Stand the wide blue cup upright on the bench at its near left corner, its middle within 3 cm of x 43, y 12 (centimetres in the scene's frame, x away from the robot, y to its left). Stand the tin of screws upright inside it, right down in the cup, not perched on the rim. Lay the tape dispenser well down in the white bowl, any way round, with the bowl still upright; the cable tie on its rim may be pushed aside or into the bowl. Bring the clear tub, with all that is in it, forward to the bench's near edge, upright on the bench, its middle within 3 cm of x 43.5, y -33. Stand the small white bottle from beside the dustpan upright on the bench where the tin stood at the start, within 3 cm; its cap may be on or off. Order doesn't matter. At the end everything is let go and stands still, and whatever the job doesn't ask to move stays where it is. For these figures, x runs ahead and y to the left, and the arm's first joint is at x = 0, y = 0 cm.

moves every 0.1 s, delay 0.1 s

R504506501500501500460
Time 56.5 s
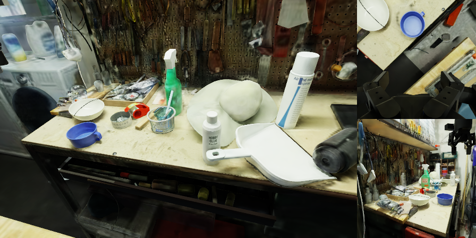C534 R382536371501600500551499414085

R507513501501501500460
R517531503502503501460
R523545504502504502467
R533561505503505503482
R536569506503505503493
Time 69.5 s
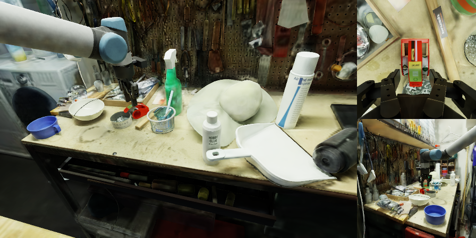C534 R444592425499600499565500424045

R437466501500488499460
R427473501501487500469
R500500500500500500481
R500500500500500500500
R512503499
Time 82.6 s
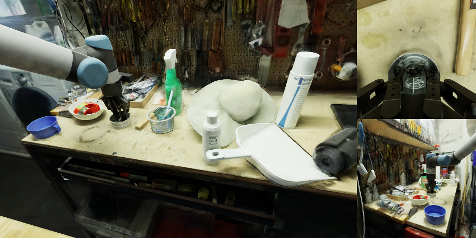C534 R434605412501600500586500449031

R500500500500500500540
R500500500500500500540
R500500500500500500540
R500500500500500500540
R500500500500500500540
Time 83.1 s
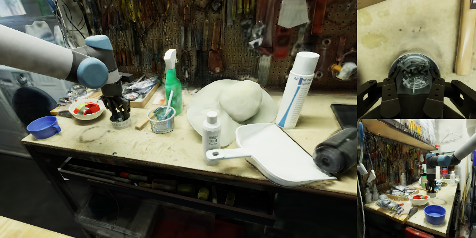C534 R434605412501600500586500449045

R500500500500500500540
R500500500500500500540
R500500500500500500540
R500500500500500500540
R500492500500500500540
R500484500500500500540
R497466500500500500540
R495453500500500500540
R491455500500500499540
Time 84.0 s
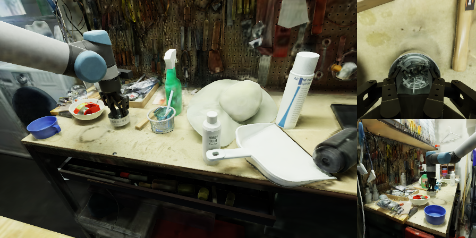C534 R433599412500600500586500449045

R490467500501500499540
R493483501501500499540
R497490501501500500540
R500495501500500500540
R500496501500500500540
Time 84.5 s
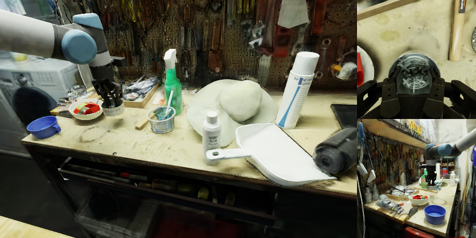C534 R430589412500600500586500449045

R501496501500500499540
R501497501500500499540
R500498500500500499540
R500498500500500500540
R500499500500500500540
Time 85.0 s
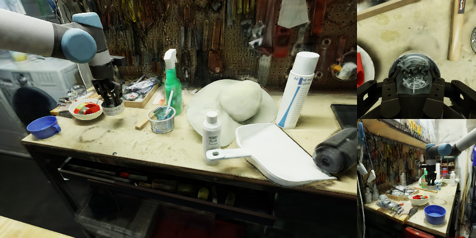C534 R430588412501600500586500449045

R500499500500500500540
R500500500500500500540
R500500500500500500540
R495497499500500500540
R491493499500499500540
R474490497500498500540
R461489496500497500540
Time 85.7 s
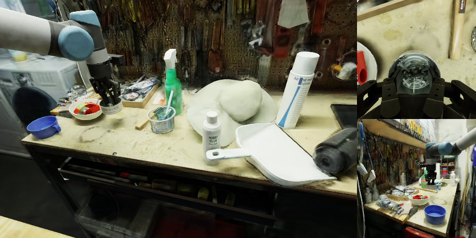C534 R428586412501600500586500450045

R442490494500497500540
R433490494500496500540
R426492493500496500540
R426493492500496500539
R425496492500496500539
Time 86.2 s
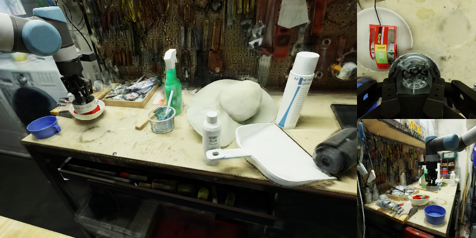C534 R402582409501600501589500455045

R425498492500495500539
R425503492500495500539
R427507491499496500539
R438516493499497500539
R450522494500497500539
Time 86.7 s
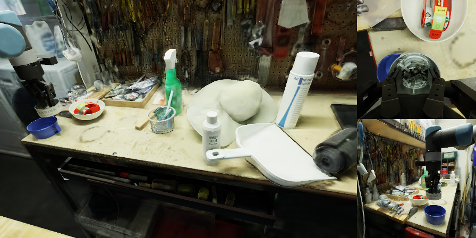C534 R369583406501600500592499461045

R472523497500498500539
R486520498500499500539
R497511499499500500539
R498506499500500500539
R499502499500500500539
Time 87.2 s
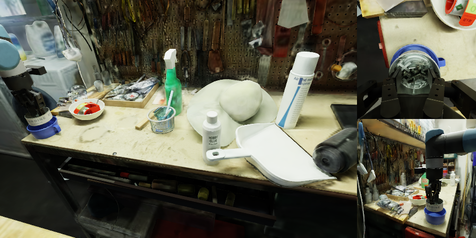C534 R359590405501600500593499463045

R500502500500500500539
R500501499499500501539
R500501499499500501539
R500501500500500500539
R500501501500500500539
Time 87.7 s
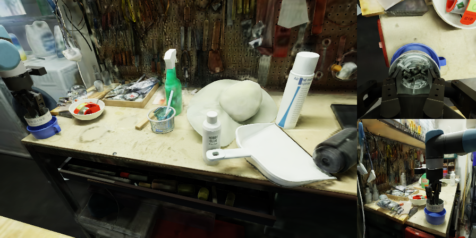C534 R359590404500600500593500463045

R500500500500500500539
R500500499500500500539
R501500500500500500539
R501500500500500500539
R500500500500500500539
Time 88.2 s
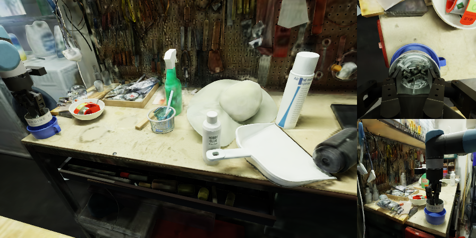C534 R359590404501600500593499463045

R500500500500500500539
R500500500500500500539
R500500500500500500539
R500500500500500500539
R500500500500500500539
R500506499500500500539
R500512498500500500539
R500522498500500500539
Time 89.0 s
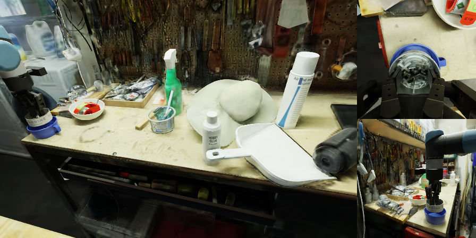C534 R359591404501600500593500463045

R501528499500500500539
R501528500500500500539
R501525500500500500539
R500517500500500500539
R500514499499500500539
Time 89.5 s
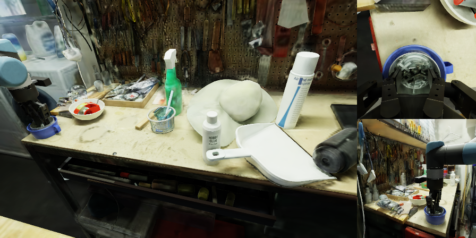C534 R359601404501600501593500463046

R500507499499500500539
R500505499499500500539
R500502500500500500539
R500502500500500500539
R500501499500500500539
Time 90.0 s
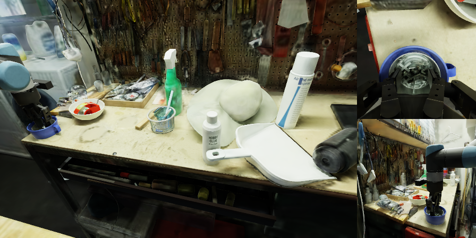C534 R359604404501600500593499463046

R500502499500500500539
R500501499500500500539
R500501500500500500539
R500500500500500500539
R500500500500500500539
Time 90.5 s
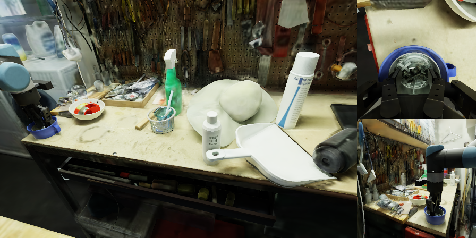C534 R359604404501600500593499463046

R500500500500500500476
R500500500500500500476
R500500500500500500476
hold
hold
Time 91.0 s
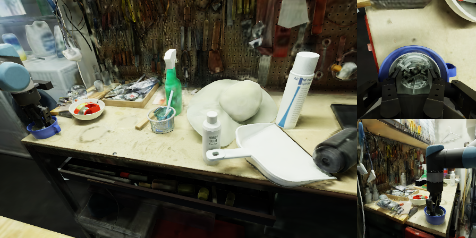C534 R359604404501600500593499463043

R500500500500500500482
hold
hold
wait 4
R500494500
R500487500
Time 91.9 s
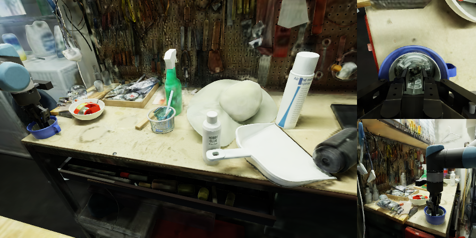C534 R359604404501600500593499463022

R501472500
R503461501
R520456501
R537459502500499499500
R559469501500498498500
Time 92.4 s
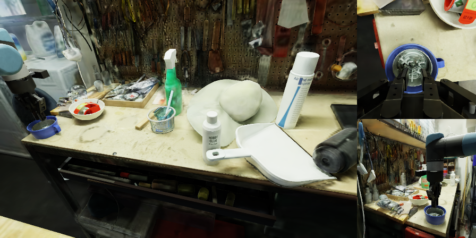C534 R362591404501600500593499463022

R569476501500497498500
R577485500500497498500
R578488501499497498500
R579493501499497498500
R579495501499497498500
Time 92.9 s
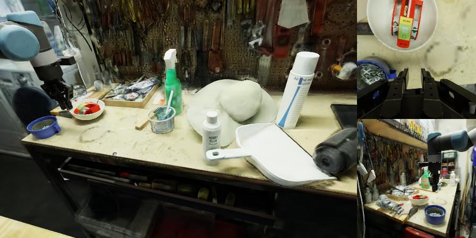C534 R393583404504600499594496467022

R579498500500497498500
R579499501500497497500
R579501501500497497500
R579501501499497498500
R579502500499497498500
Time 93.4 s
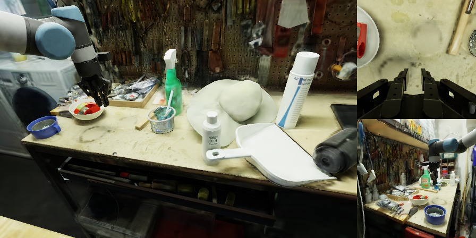C534 R428583405507600498596493472022

R579502500499497498500
R570503500499497498500
R562502501500497498500
R542501501
R530501500
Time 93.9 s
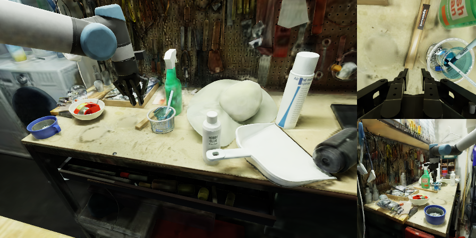C534 R459584405509600497597490476022

R513500500
R507500500
R502499501
R502499501
R501499501
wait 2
R502506499
R503513499
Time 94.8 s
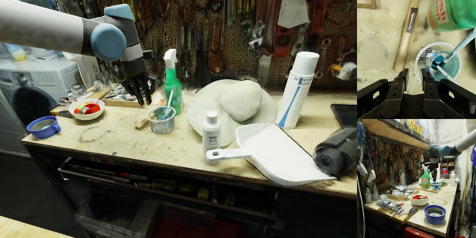C534 R464584405510599498597490477022

R503520498
R502522499
R501521498
R501518499
R501515498
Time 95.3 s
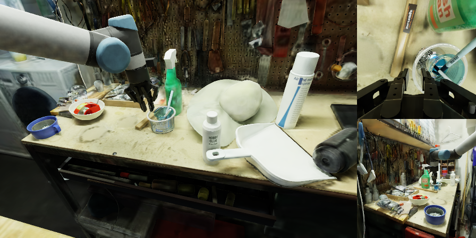C534 R465592405510599498597490476022

R501514499
R500510498
R499506499
R498503499
R499502499
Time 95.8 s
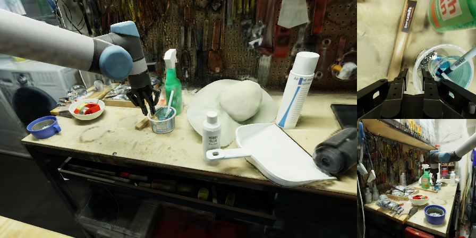C534 R466596405510599498597490477022

R499502499
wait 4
R500500500499500500478
R500500500499500500478
R500500500500500500480
R499500500500500500492
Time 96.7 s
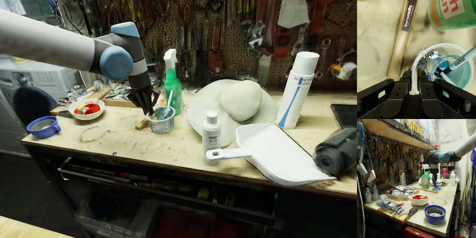C534 R466596404510599497597490477008

R500500500500500500492
R500499500500500500492
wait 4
R500495500
R499490500
R496483492
R494477484
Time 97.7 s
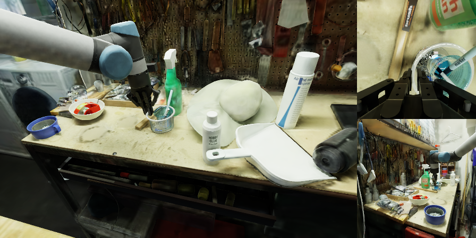C534 R465595404510600497597490476008

R488479468
R483484457
R479494448
R480498448
R485508460
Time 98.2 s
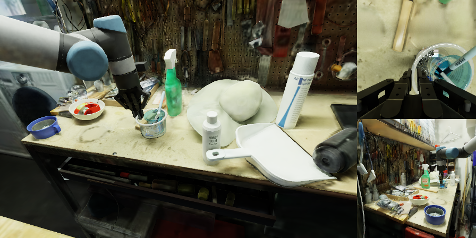C534 R459590388509600497597490477008

R490513471
R496514487
R498510493
R501503500
hold
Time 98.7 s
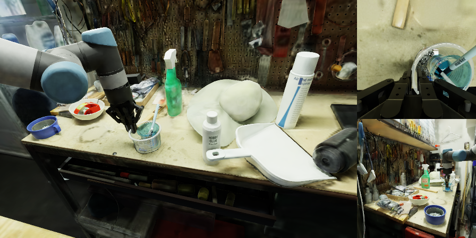C534 R455596378510600498597490476008

R501498500
R501498500
R501498500
R501498500
R501498500
R501498500
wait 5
R500499500500500500514
R500499500500500500510
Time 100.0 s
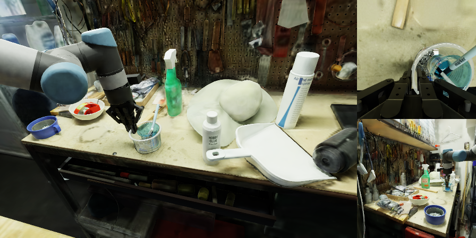C534 R455596378510599498597490476008

R500494500500500500510
R500489500
R500472500
R500460500
R504442499
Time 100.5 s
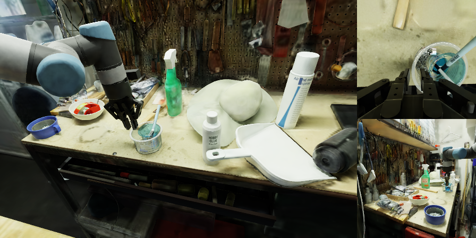C534 R455589378510599498597490476018

R507435497
R518435493
R526443490500500502500
R541464485
R549481482501500504500
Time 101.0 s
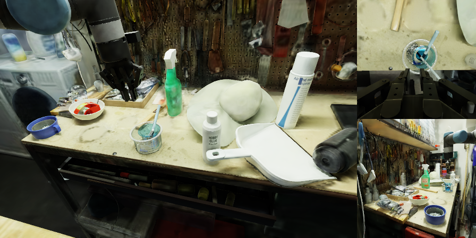C534 R462562376509600498597490476018

R560498478501500504500
R565501477501500505500
R569504475500500504500
R569504475501500504500
R560505478501500504500
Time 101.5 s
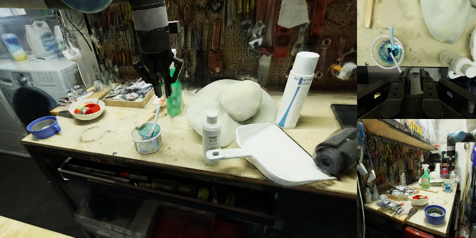C534 R490559366504600499597496476018

R552505482501500504500
R535505488500500503500
R524504492
R510505497
R504504499
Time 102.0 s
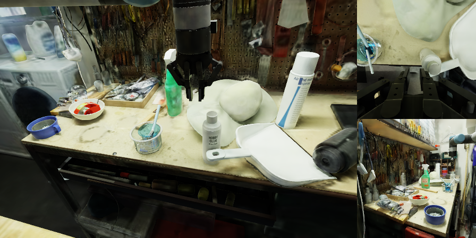C534 R508559359501600500597499476018

R500505500
R500504500
R500504500
R500504500
R500504500
R500503500
R500502500
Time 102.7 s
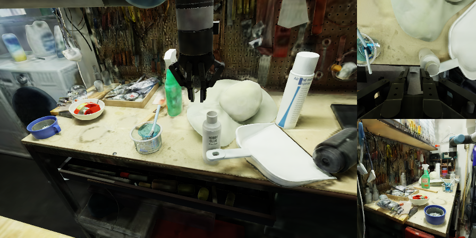C534 R509559359501600500597499476018

hold
hold
R505503498500500501540
R510506496500500501540
R517512493500500500540
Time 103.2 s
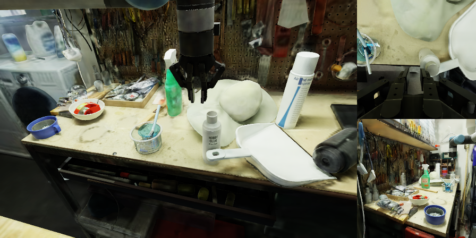C534 R510560359500600500597500476026

R521515492500500500540
R521521492500500499533
R518525493500500500521
R510531496500500499509
R505534498
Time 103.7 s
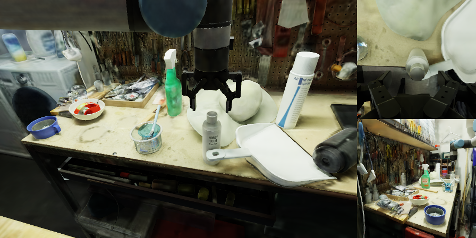C534 R517569356500600500597500476076

R500533499
R500529500
R500521500
R500515500
R500507500
